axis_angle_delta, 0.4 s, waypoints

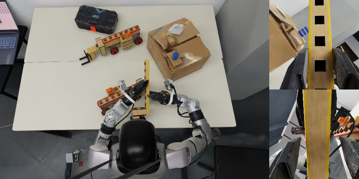R 273 -57 185, 13 95 28, 51 18 -84, 55. L 325 -43 225, 67 -69 26, -52 -19 83, 31. Camera 14 3 1034, 32 0 -95, -2 -100 -1

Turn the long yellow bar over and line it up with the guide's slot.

right position: 0.0 1.2 0.7; rotation: 0.50 -0.78 0.39 0.6; gripper: 5.6
left position: 0.0 0.0 0.0; rotation: -0.98 -0.20 -0.03 0.1; gripper: 0.0
